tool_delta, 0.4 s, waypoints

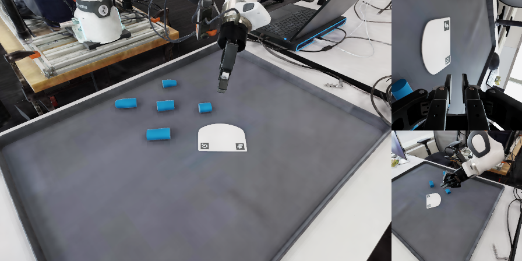R 69 374 520, -21 52 -82, 1 -84 -54, 17. Camera 478, 1 71 70, 100 -1 0

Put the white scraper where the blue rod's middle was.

done
